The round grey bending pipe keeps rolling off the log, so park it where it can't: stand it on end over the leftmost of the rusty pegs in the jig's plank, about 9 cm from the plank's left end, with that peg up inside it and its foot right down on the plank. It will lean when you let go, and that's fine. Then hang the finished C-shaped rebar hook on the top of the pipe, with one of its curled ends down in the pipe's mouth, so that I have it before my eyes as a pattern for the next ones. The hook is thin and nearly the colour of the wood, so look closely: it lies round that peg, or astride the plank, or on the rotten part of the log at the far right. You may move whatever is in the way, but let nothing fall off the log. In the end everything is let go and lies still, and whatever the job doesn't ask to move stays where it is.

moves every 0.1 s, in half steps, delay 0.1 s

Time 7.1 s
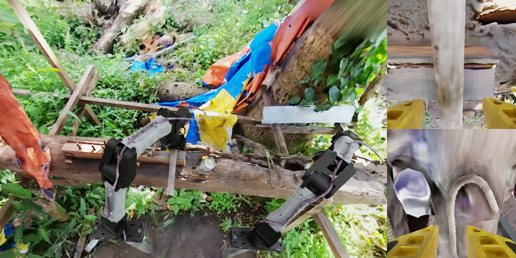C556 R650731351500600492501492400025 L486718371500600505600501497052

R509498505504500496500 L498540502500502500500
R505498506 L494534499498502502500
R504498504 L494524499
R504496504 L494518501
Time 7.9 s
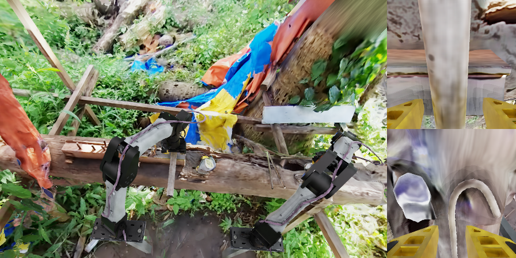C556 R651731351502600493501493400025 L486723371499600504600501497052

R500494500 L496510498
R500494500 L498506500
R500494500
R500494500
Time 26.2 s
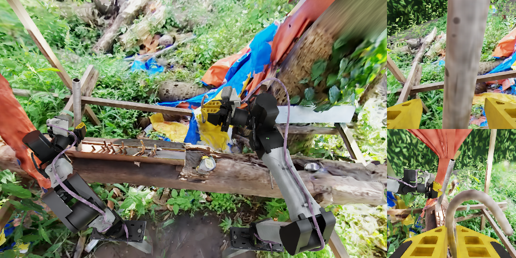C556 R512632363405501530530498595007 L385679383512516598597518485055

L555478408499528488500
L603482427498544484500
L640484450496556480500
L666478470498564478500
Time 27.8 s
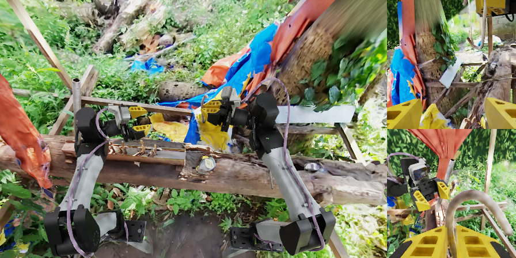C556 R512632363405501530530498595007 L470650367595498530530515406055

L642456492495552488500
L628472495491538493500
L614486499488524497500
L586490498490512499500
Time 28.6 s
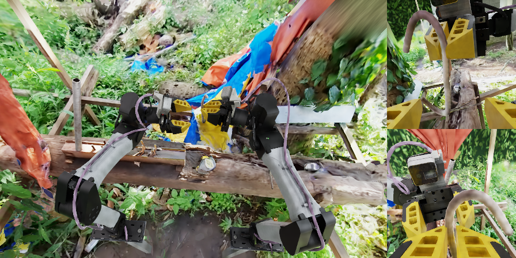C556 R512632363405501530530498595007 L505641363600493494495513401056

L505514514492496503500
L503512512492496503500
L503512510492496503500
L503510508494498501500
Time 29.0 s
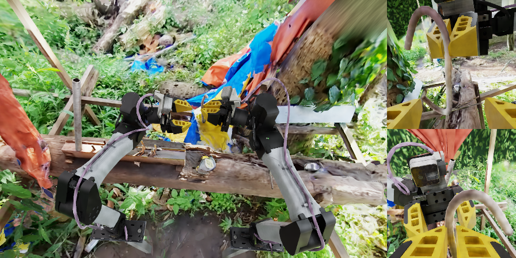C556 R512632363405501530530498595007 L505642364600493495496511401056

L503508506
L502506504
hold
hold
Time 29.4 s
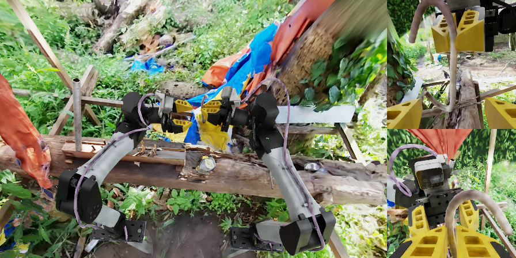C556 R512632363405501530530498595007 L505643365600494496497510401056

L500498496
hold
hold
hold
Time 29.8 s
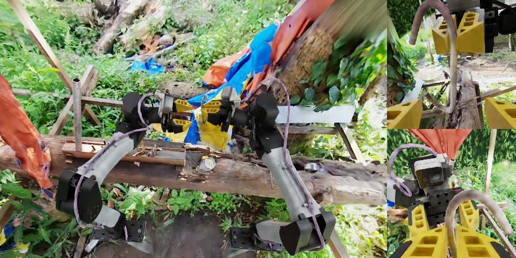C556 R512632363405501530530498595007 L505642365600493496497510401056

hold
L500504498
hold
hold
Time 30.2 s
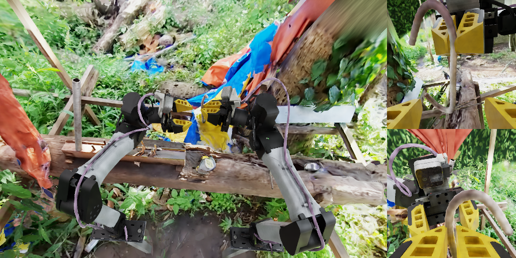C556 R512632363405501530530498595007 L505643365600493496497510401056

hold
hold
hold
L507506505496494504474
L513510511493486509474
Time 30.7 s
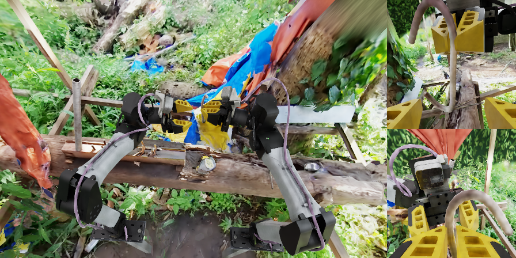C556 R512632363405501530530498595007 L505643365600493496497509400044

L523506510497482510486
L529492507503482510500
L534474501511486505500
L536466498514490501500
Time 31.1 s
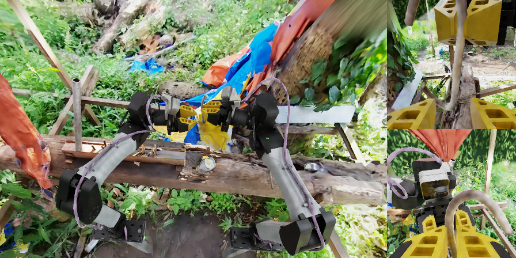C556 R512632363405501530530498595007 L510646365600498501501505400031

L532470497512494499500
L526476497510498499500
L514482503508498499500
L507488507506498499500
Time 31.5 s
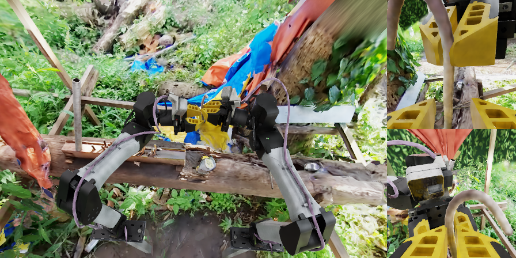C556 R512632363405501530530498595007 L515643363600498501502509400031

L503492510
L503494510
L503492510
L503492508
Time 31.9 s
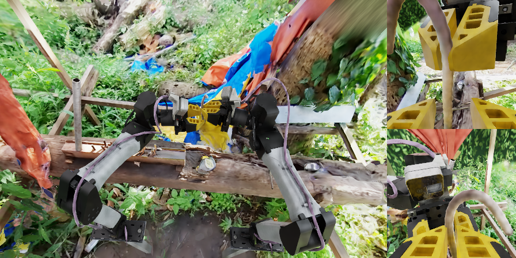C556 R512632363405501530530498595007 L515643363600498502502509400031

L501492506
L500496504
hold
hold
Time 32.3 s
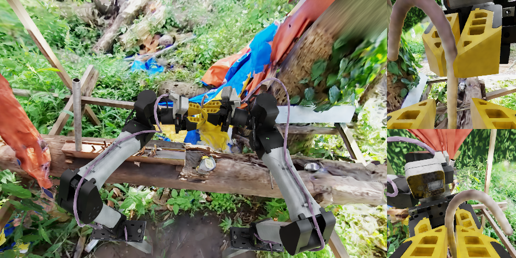C556 R512632363405501530530498595007 L516642364600498502503511401031

hold
hold
hold
hold
L498500500500500500470
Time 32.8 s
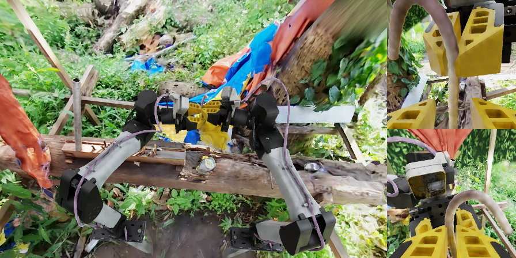C556 R512632363405501530530498595007 L516642364600498502503511401031

L500500500500500500470
L500500500500500500489
L500500500498500500493
L500500500498500500493
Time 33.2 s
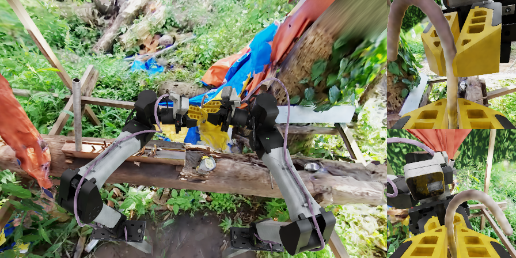C556 R512632363405501531531498595007 L516642364600498502502512401008

L500500500498500500493
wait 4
R498500500500500500521
R500500500500500500521
R500500500500500500515
L500494498
L500492498
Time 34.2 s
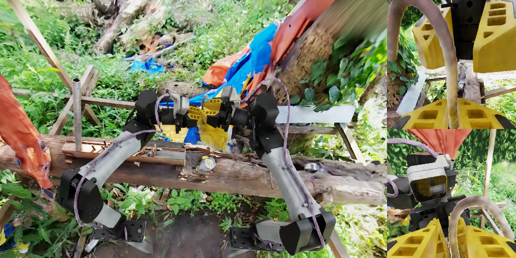C556 R512632363405501531531498595026 L516643364600499502502509400007

L498492498
R517502488498496500500 L498492498
R534504475498492500500 L500492498
R553504467498492500500 L474494499504498498494
R569500465498494500500 L448496503502494498494
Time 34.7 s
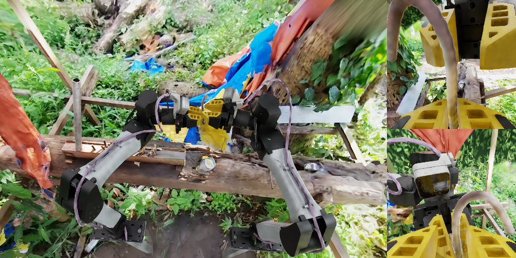C556 R517633361404501529529497596026 L516643364600499502503509400007

R562500476498498500500 L417498518496472498494
R551502485498500500500 L396498530492452499494
R527508493 L391496537490432499494
R512510497492498501500 L390498547486416499494
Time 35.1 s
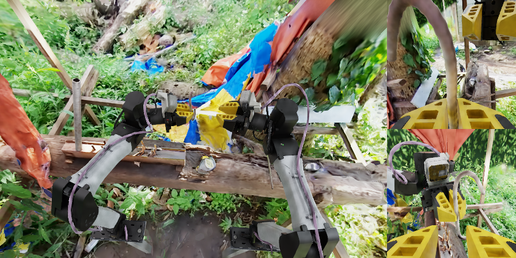C556 R526631359405500531531495595026 L502641369597498522523509403007

R502510498494498501500 L387508553482408500494
R500508500494500501500 L381518558478404500494
R502506500494500501500 L375522561478402498494
R502504500 L373526559478402498494
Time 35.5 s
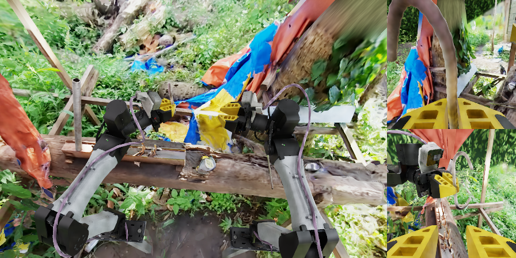C556 R526632359405500530530495595026 L486637374578498562562504422007

R502504500 L369524553480402498494
R502504500 L366522549480400498494
R502504500 L368518543482402498494
L369510537484402498494
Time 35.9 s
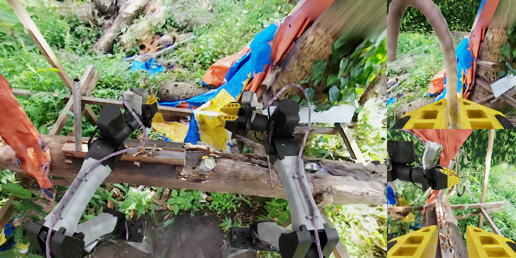C556 R526632359405500530530496595026 L468639382541504591591499459007

L372496529488404497494
L374486527492404497494
L376494526490404497494
L378504524488406497494
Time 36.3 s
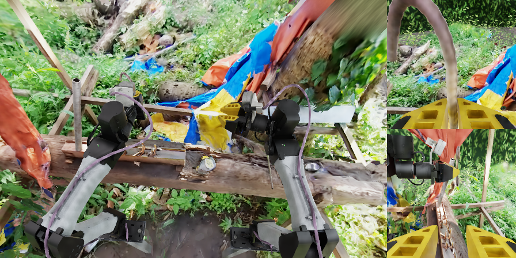C556 R526632359405500530530497595026 L454636386503507600600498497007

L381508520486406499494
L383508516486408499494
L387504515486410499494
L391504513486412501494
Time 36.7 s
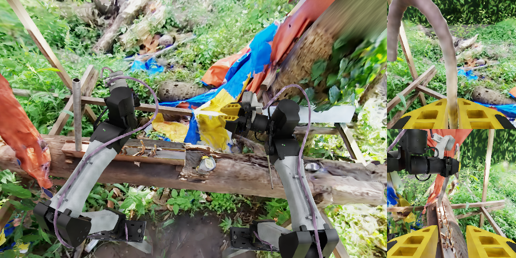C556 R526632359405500530530498595026 L438634392457513589590498544007

L394504521488422499494
L398506528492432497494
L407514533498458496494
L415520537502478496494
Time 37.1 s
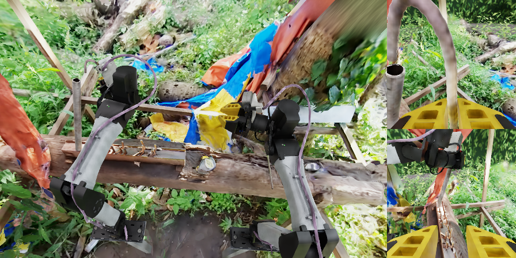C556 R526632359405500530530498595026 L425632399432516571572497569007

L432538519496488500494
L453550515494494501494
L481552512490498503494
L493536509492502503494
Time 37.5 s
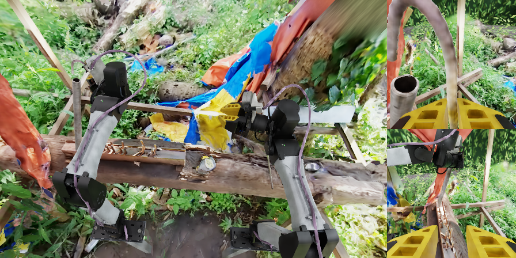C556 R526632359405500530530498595026 L414636401425516564564496577007

L496514504
L496512502
L496514500
L496516500494502501494
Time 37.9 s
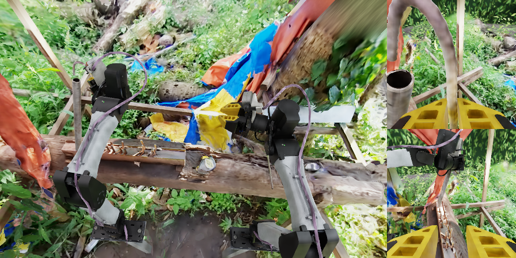C556 R526632359405500530530498595026 L414637402425516564565497576007

L496512498
L496504498
L498502496
hold
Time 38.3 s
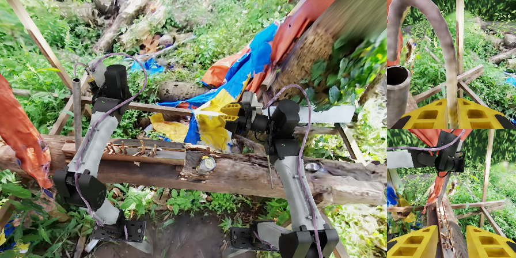C556 R526632359405500530530498595026 L414639403425517564565498576007

L500498496
L500498496
L500498496
L500498496
L500498496
hold
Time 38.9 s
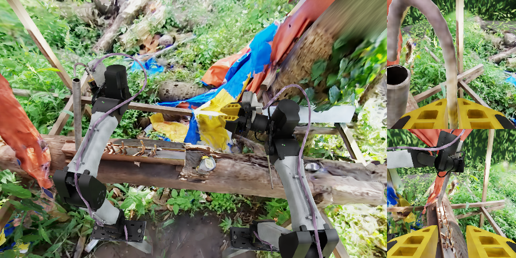C556 R526632359405500530530498595026 L414639402426518564565499576007

hold
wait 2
L498502500504500500494
L496504500508500501494
L496512500508500501494
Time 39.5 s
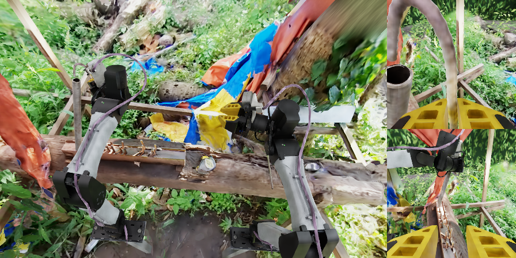C556 R526632359405500530530498595026 L414640402426518564565499576007

L496514500508500499494
L498510504508500499494
L498510504508502499494
L496512502508502501494
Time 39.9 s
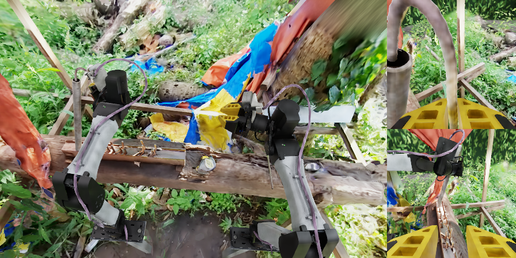C556 R526632359405500530530498595026 L413644401426518564565499576007

L492514501508502501494
L488512499506502503494
L486510497507502505494
L488506497505500508494
